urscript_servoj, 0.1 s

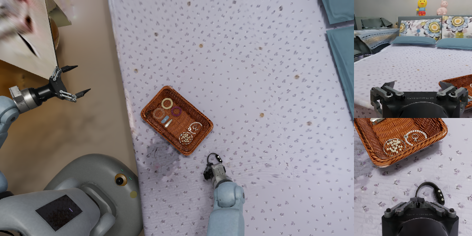R joints 53 43 -120 87 74 -18 -27, 513 -267 20, 16 30 -94, 88 -47 0, 4. L joints 95 -60 -71 -134 -41 35 23, 419 325 248, 92 -27 -29, -29 -96 0, 104. Camera 453 -126 1166, 10 9 -99, 68 -73 0
servoj([0.9244, 0.7486, -2.1010, 1.5253, 1.2858, -0.3075, -0.4770]) # right
rq_move(245) # right
servoj([1.6603, -1.0472, -1.2418, -2.3459, -0.7189, 0.6039, 0.3986]) # left
rq_move(0) # left

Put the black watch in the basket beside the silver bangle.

servoj([0.9237, 0.7486, -2.1000, 1.5247, 1.2853, -0.3075, -0.4776]) # right
rq_move(255) # right
